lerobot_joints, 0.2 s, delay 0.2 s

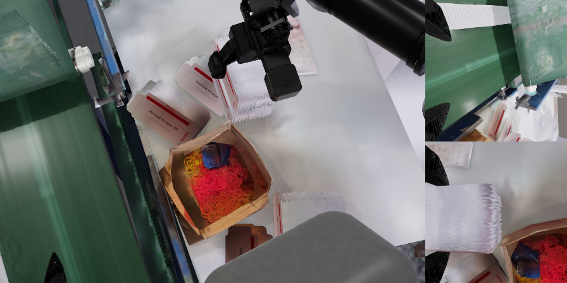R joints -87 -18 96 -51 23 -59 61, 522 -86 143, 3 8 -100, -9 99 8, 92. L joints 57 6 50 -160 28 48 -32, 265 351 212, 79 -18 -58, -23 -97 -1, 92. Camera 135 65 1099, 26 -6 -96, -22 -98 0
{"right_j1.pos": -87.3, "right_j2.pos": -18.3, "right_j3.pos": 95.8, "right_j4.pos": -51.3, "right_j5.pos": 23.0, "right_j6.pos": -59.0, "right_j7.pos": 61.5, "right_grip.pos": 100, "left_j1.pos": 56.8, "left_j2.pos": 6.4, "left_j3.pos": 50.1, "left_j4.pos": -160.1, "left_j5.pos": 27.8, "left_j6.pos": 47.9, "left_j7.pos": -32.4, "left_grip.pos": 100}

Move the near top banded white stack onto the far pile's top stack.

{"right_j1.pos": -89.1, "right_j2.pos": -20.0, "right_j3.pos": 95.3, "right_j4.pos": -54.0, "right_j5.pos": 19.3, "right_j6.pos": -58.6, "right_j7.pos": 65.2, "right_grip.pos": 100, "left_j1.pos": 56.8, "left_j2.pos": 6.4, "left_j3.pos": 50.1, "left_j4.pos": -160.1, "left_j5.pos": 27.8, "left_j6.pos": 47.9, "left_j7.pos": -32.4, "left_grip.pos": 100}
